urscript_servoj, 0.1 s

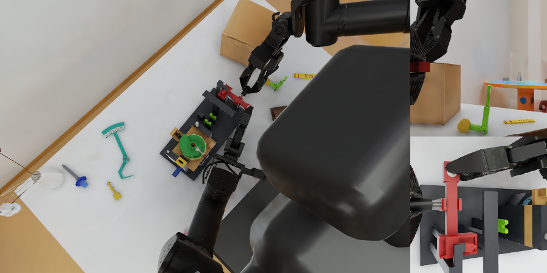R joints -8 -60 43 -102 2 8 55, 288 -222 147, -7 49 -87, 99 13 -1, 16. L joints -11 11 -75 -53 -78 0 46, 236 -178 138, 39 -92 1, 1 -1 -100, 13. Camera 140 119 1049, 14 -14 -98, -70 -71 0
servoj([-0.1428, -1.0441, 0.7427, -1.7826, 0.0423, 0.1413, 0.9527]) # right
rq_move(213) # right
servoj([-0.1928, 0.1977, -1.3029, -0.9214, -1.3690, -0.0084, 0.8049]) # left
rq_move(221) # left

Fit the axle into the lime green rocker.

servoj([-0.1423, -1.0372, 0.7457, -1.7955, 0.0459, 0.1530, 0.9502]) # right
rq_move(255) # right
rq_move(255) # left
